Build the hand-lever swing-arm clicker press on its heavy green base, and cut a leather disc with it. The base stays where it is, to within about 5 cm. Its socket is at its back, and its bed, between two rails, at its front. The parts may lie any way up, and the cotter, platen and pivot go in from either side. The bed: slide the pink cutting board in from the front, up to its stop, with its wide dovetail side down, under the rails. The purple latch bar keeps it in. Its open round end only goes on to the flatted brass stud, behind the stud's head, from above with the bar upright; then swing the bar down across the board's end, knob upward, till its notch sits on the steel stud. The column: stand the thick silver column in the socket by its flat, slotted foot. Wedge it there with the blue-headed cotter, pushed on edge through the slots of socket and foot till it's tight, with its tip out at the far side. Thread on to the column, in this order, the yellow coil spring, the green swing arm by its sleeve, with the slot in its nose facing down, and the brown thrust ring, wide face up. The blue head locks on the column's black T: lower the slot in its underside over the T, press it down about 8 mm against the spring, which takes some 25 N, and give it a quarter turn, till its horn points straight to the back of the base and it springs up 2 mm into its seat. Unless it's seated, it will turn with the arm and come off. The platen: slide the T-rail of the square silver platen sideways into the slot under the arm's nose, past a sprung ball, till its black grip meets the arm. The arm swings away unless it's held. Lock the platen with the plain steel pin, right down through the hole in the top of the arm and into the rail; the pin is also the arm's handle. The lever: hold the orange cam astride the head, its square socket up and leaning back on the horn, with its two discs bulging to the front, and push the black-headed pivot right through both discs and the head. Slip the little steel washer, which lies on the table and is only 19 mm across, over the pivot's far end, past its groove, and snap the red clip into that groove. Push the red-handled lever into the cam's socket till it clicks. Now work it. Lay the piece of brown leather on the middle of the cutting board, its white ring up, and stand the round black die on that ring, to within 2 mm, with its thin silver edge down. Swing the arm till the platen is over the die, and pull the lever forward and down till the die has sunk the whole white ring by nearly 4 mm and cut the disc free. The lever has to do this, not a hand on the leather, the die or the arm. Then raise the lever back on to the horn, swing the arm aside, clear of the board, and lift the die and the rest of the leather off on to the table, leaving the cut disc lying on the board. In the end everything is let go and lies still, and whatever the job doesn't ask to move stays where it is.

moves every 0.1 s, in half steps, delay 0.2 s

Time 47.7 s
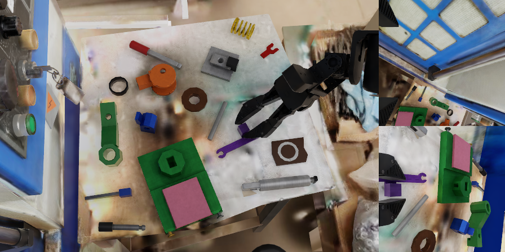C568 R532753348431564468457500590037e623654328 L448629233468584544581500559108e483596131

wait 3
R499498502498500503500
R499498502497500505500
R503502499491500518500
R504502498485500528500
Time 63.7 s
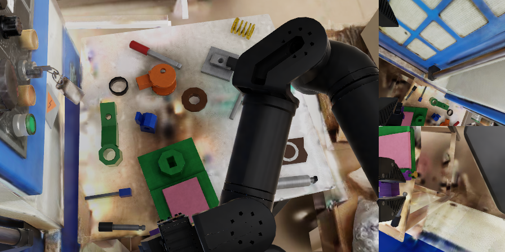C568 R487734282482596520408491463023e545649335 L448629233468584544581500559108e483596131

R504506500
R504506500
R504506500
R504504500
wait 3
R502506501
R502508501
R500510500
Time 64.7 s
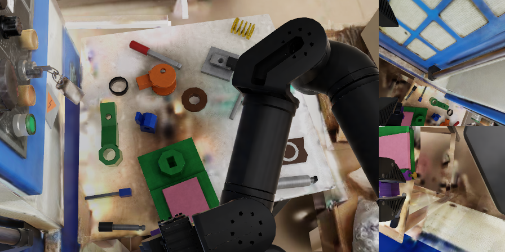C568 R487734282483596520408492463023e545650335 L448629233468584544581500559108e483596131

R500510500
R500508500
hold
hold
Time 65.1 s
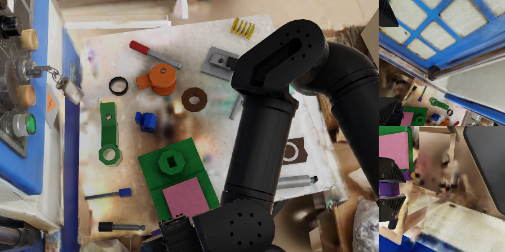C568 R487736282483596520408492463023e545650335 L448629233468584544581500559108e483596131

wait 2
R500506500
R500510500
R500508500
R500508500
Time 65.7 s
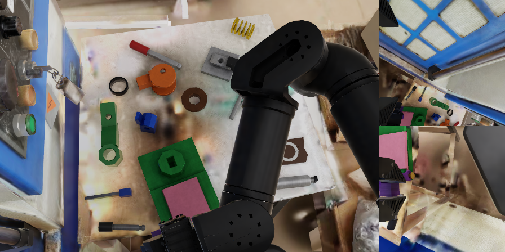C568 R487737282483596520408492463023e545651335 L448629233468584544581500559108e483596131

R500512500
R500510500
R500504500
hold
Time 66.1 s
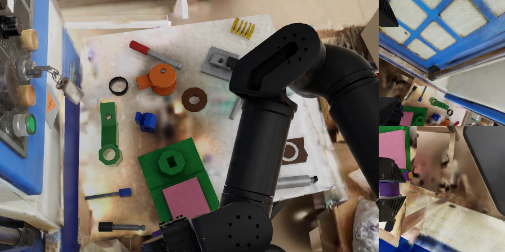C568 R487739282483596520408492463023e546652336 L448629233468584544581500559108e483596131

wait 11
R510498504495500516490
R519494507490500531490
R521496508489500529490
R517498506493502519490
R516500505492502516490
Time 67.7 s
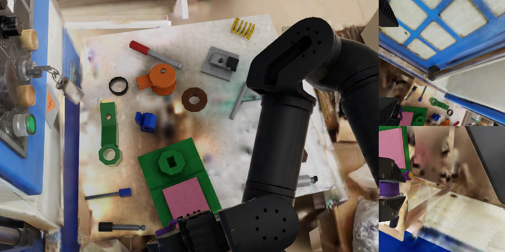C568 R489738283468593515410475463023e555653339 L448629233468584544581500559108e483596131

R517500506492500516490
R517500506492500516490
R517502506494500517490
R517502506494500517490
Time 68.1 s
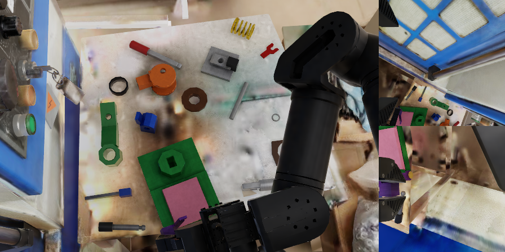C568 R492737284456589510415461465023e567655342 L448629233468584544581500559108e483596131

R517502506492502516490e579518502
R516502508493502515490e582520497
R517504506492502516490
R517504506492502516490
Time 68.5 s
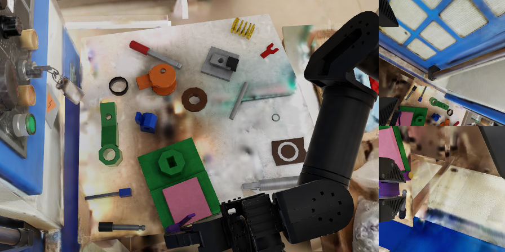C568 R494737285444583506421449467023e581657342 L448629233468584544581500559108e483596131

R519506507493502515490
R516506508492500516490
R516508508492500516490
R518508509495502516490
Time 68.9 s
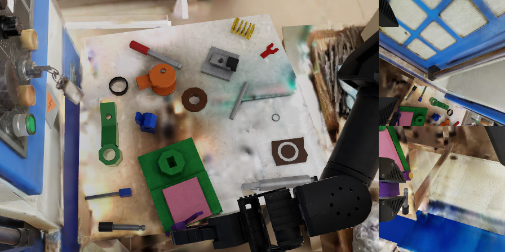C568 R496738285433574501429437470023e595658340 L448629233468584544581500559108e483596131

R516508508495502516490
R521512508491500522490
R524516510488500530490e574502468
R528518513486502534490
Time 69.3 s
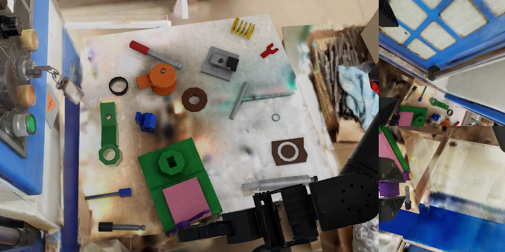C568 R499738286423563497439425474023e606658337 L448629233468584544581500559108e483596131

R526520511486502534490
R521522511487500532490
R520524510488500530490
R511516505494500517490
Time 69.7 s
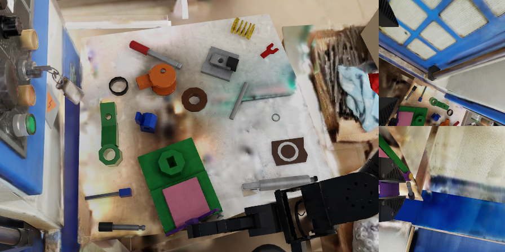C568 R503741288409540492462409483023e614660333 L448629233468584544581500559108e483596131

R507514504495500516490
R507512504492500521490
R505514503493500519490
R502508504495500511490
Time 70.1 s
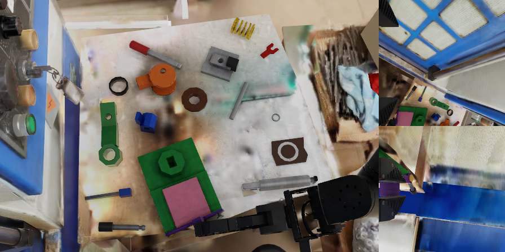C568 R506744289404525490476403489022e610665333 L448629233468584544581500559108e483596131

R501508503496500510490
R502510504494500513490
R503510502495500516490
R503510502495500516490
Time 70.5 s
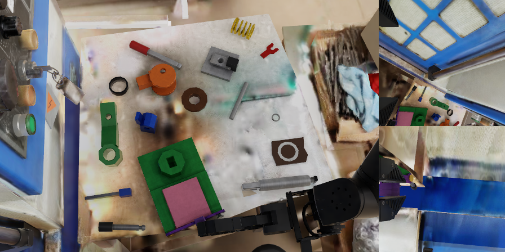C568 R507745289402515489486401493022e606669333 L448629233468584544581500559108e483596131

R501508503497500508490
R499504502
hold
hold
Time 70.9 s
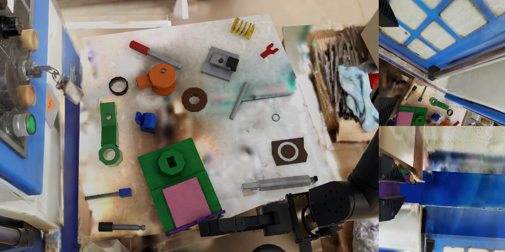C568 R507746290401508489493400495022e604673333 L448629233468584544581500559108e483596131

R499502502500500500516
R499502502500500500516
R499500502500502500514
R496496502499502502506
R494494501
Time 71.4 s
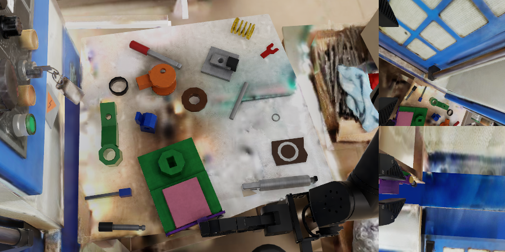C568 R508747290401509489492400495035e604673333 L448629233468584544581500559108e483596131

R494492501
R493494503
R493494503
R499494502
R501496503
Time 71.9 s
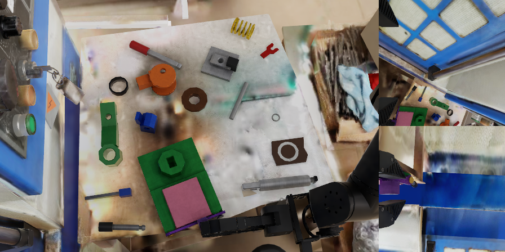C568 R508747290401508489492400496036e604673333 L448629233468584544581500559108e483596131

R518494504
R530494505
R534498502
R522500499
R518500497
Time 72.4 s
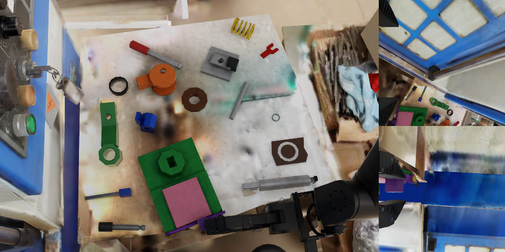C568 R512746291401507490493400495036e606672332 L448629233468584544581500559108e483596131

R520498498
R522500499
R517500499
R515500498
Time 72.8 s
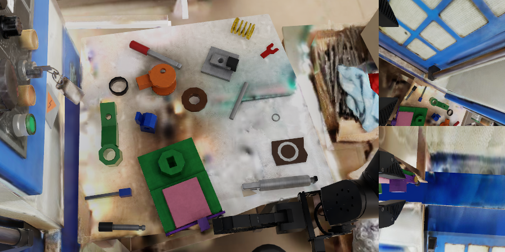C568 R515746291401507490493400495036e608671332 L448629233468584544581500559108e483596131

R517500499
R519500500
R512500500
R506502499
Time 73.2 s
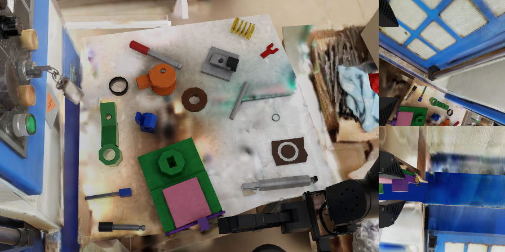C568 R518746291401507490493400496036e610670332 L448629233468584544581500559108e483596131

R504500498
hold
hold
hold
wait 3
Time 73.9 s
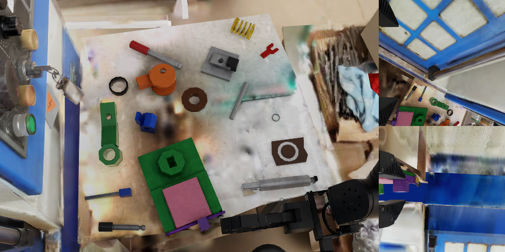C568 R518746291401508490493400496036e611669331 L448629233468584544581500559108e483596131

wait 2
R502488504486502496500
R506478506471506494500
R510472511466508490500
R511472509466508490500
R515476517465510492500
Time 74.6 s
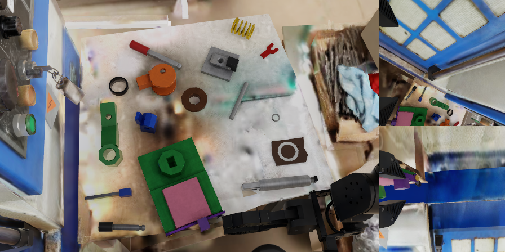C568 R520742291401510491488402513036e615665331 L448629233468584544581500559108e483596131

R522480518465510492500
R533486526468508491500
R540490530468508491500
R548498537470508491512
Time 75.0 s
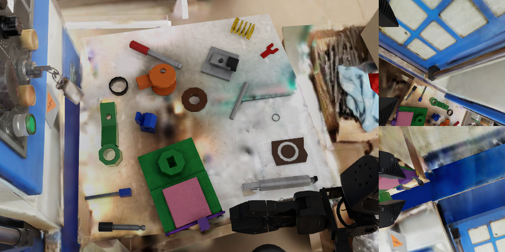C568 R524737294401514493484409539036e623657327 L448629233468584544581500559108e483596131

R549500538472508492512
R555502544470508491509
R557502548468508491500
R558502551469510493500
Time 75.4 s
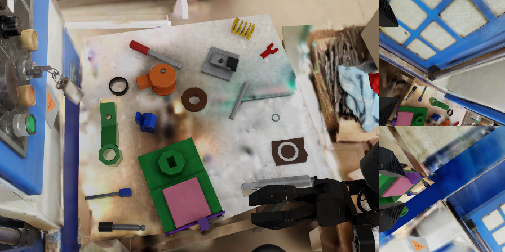C568 R535737300402519494481423561047e631652322 L448629233468584544581500559108e483596131

R557502548470510491500
R558504546469508490500
R558504546468508491500e493496507
R552510542468508491500e485504517
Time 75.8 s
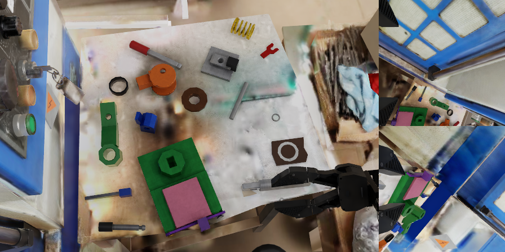C568 R548737308403524495482442580048e634650319 L448629233468584544581500559108e483596131

R548516532466506490500
R539524524466506490500
R529532521468508491500
R522538507469506490500
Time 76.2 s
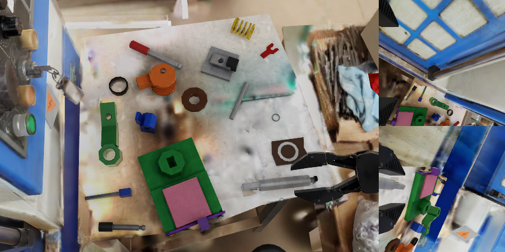C568 R557739316404528495485465592048e631652322 L448629233468584544581500559108e483596131

R516538501473504490500
R513532499478502493500
R508520495488500497500
R507516497490500496500
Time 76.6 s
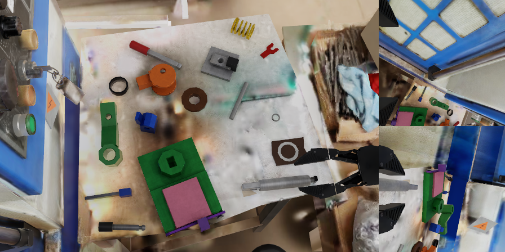C568 R560745318405531493488485598048e626658325 L448629233468584544581500559108e483596131

R504516500489502495500
R504516500488502497500
R506514499488502497500
R507516497490500496500e497514498
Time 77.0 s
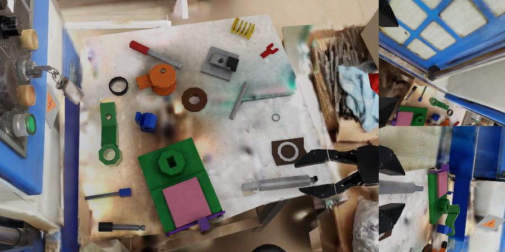C568 R560748318406532492489492599048e624661326 L448629233468584544581500559108e483596131

R506516499490502496500
R501510503492502497500
R498504499
hold
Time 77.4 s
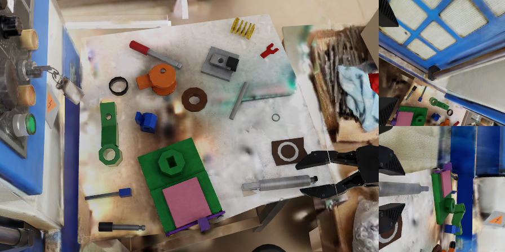C568 R561751318407534491490500599048e623663326 L448629233468584544581500559108e483596131

hold
hold
R481506500501500503492
R468512499501500503492
R464512497500500500493
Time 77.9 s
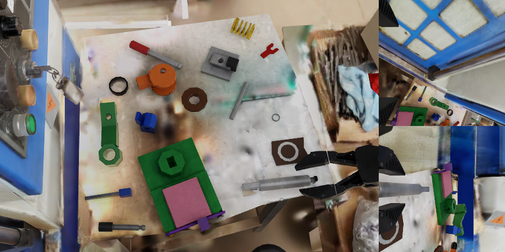C568 R561751318407534491490500600047e622664326 L448629233468584544581500559108e483596131

R469506500
R479504499
R484506499
R485504498
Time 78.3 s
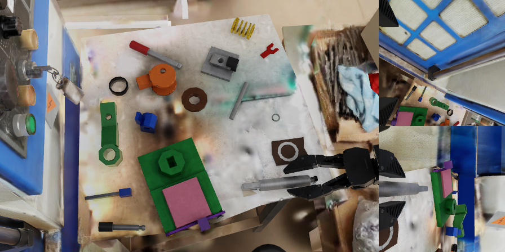C568 R555754318407534491490500600040e620665327 L448629233468584544581500559108e483596131

R486504496
R486504496e506504494
R489504498e509504494
R491500504
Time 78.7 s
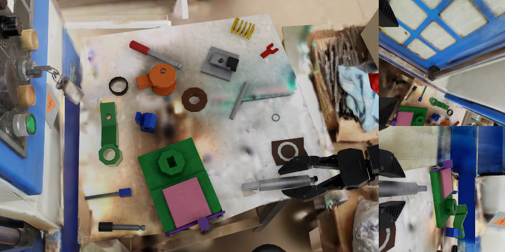C568 R552755316407535490489500599040e620665327 L448629233468584544581500559108e483596131

R491500504
R491500504
R493500503
R495500504
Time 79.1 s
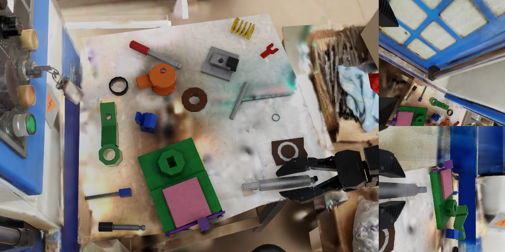C568 R551755316407534490490501599040e621666327 L448629233468584544581500559108e483596131

R495500504
R495500504
R495500504502500501461
R497500505502500501461
R498500503502498501472
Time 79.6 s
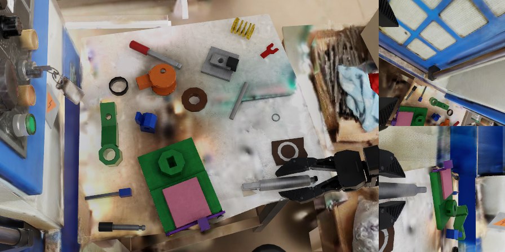C568 R551755317407534490490501599029e621666327 L448629233468584544581500559108e483596131

R497500501502498501476
R499500502502500501476
R498500503500500500476
hold
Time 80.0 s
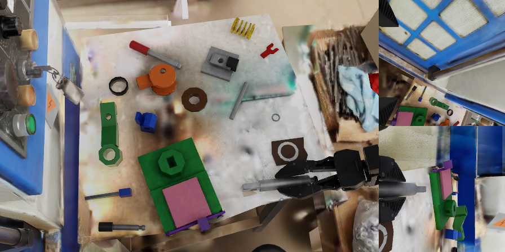C568 R551755317406534490489500599026e620666327 L448629233468584544581500559108e483596131

hold
hold
hold
R500468500
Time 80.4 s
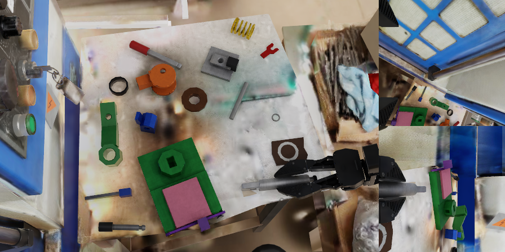C568 R551755317406534490489500599026e623663326 L448629233468584544581500559108e483596131

R497436501503500499490
R483422515512492496490
R469424528522484490490
R455420545530482493490
R453420541530480493490e540432452
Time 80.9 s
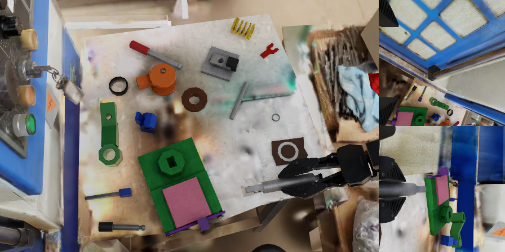C568 R551745316411542484480496598026e633649319 L448629233468584544581500559108e483596131

R454430535530478490490e521444466
R457438527528476489490
R450446528528476489490
R445450527528476489490
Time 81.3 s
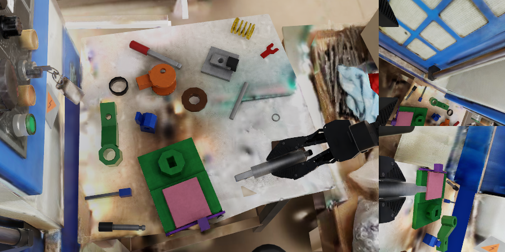C568 R543733322418554479464480591026e641637310 L448629233468584544581500559108e483596131

R437456525530474490490
R435464525531474489490
R426470524528474489490
R421474521528474489490
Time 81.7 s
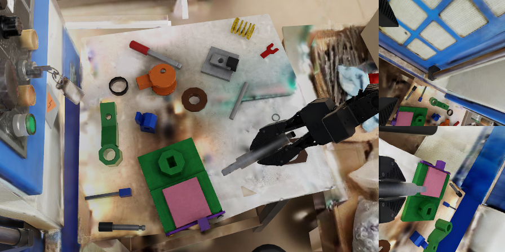C568 R533728327429567477446469578026e640635311 L448629233468584544581500559108e483596131

R419482520528474489490
R420484518528474489490
R427484515528474489490
R429484512528474489490
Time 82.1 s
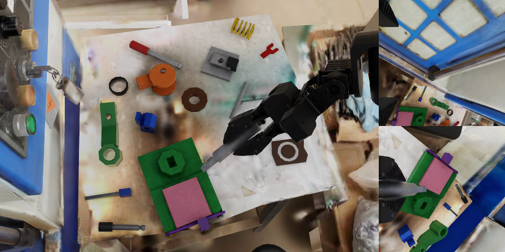C568 R520727330442579479429464561026e634640319 L448629233468584544581500559108e483596131

R435486509528474489490
R439484507527474491490
R447484505527476491490
R453486504528476489490
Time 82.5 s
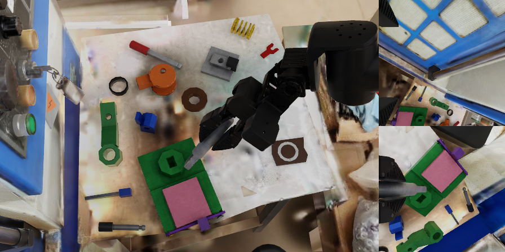C568 R509727332454588485416463539026e623646329 L448629233468584544581500559108e483596131

R458488500526474488490
R459486498525474490490
R463488498525476490490
R465488499526476488490e445534520
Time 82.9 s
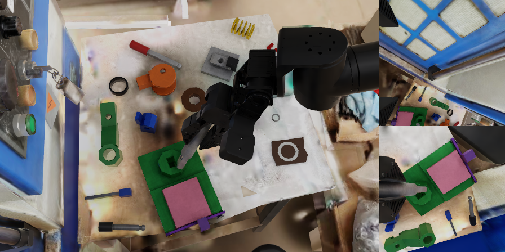C568 R503727332466594495407468516026e612652335 L448629233468584544581500559108e483596131

R468492494526476488490e443534516
R469494490525478490490
R472492487526476488490
R476494482525474487490
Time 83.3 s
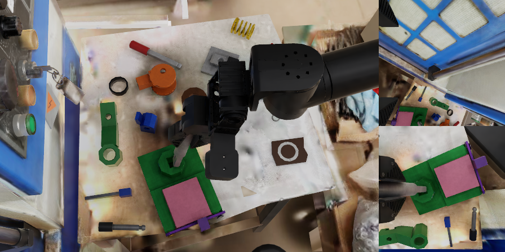C568 R498726332476597509403477495026e602657339 L448629233468584544581500559108e483596131

R484496488514484492490
R486498492511488493490
R488498497517486492490
R483498489516484493490
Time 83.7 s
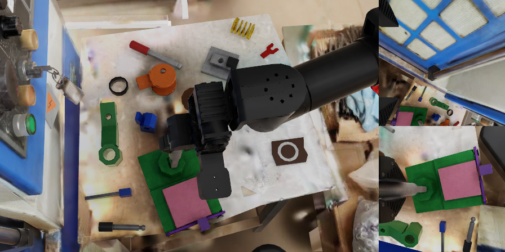C568 R496725329483597519403486480026e592659341 L448629233468584544581500559108e483596131

R486498492514486492490
R486498492515486491490
R485498493517484492490
R487498494512488496490e471482505
